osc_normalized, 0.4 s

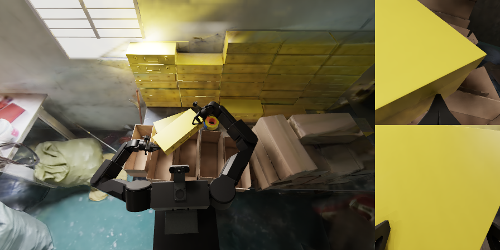R 535 -109 326, -5 61 -79, 84 -40 -36, 100. L 346 157 264, -7 -98 -20, -96 2 27, 0. Camera -148 -44 1335, 54 0 -84, -3 -100 -2

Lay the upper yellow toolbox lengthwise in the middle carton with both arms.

[-0.066, -0.050, -0.005, -0.023, -0.009, 0.174, -0.99, -0.219, -0.205, -0.026, -0.101, -0.100, 0.124, 1.00]
